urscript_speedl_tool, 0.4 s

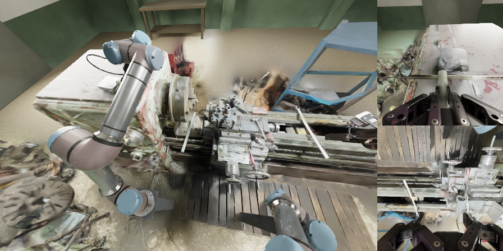R 625 531 256, 8 87 49, -99 1 14, 87. L -415 443 623, -66 74 10, 19 3 98, 18. Camera 1162, -6 83 55, 100 7 0

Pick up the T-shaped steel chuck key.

speedl(in_tool([0.000, 0.000, 0.000, 0.00, 0.00, 0.00]), a=5) # right
rq_move(2) # right
speedl(in_tool([-0.001, 0.000, 0.002, 0.00, 0.00, 0.00]), a=5) # left
rq_move(254) # left
